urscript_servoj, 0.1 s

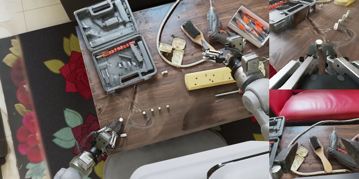R joints -90 69 25 115 19 -27 8, 419 -216 194, 80 11 -59, 14 -99 0, 88. L joints 75 -43 25 -72 -19 -40 3, 221 154 20, 58 -69 -43, -77 -64 0, 12. Camera 150 118 1274, 14 -3 -99, -22 -98 0
servoj([-1.5758, 1.2115, 0.4388, 2.0008, 0.3401, -0.4716, 0.1335]) # right
rq_move(0) # right
servoj([1.3045, -0.7485, 0.4369, -1.2621, -0.3373, -0.6942, 0.0570]) # left
rq_move(222) # left

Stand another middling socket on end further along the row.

servoj([1.2970, -0.7705, 0.4352, -1.2318, -0.3282, -0.7044, 0.0554]) # left
rq_move(255) # left
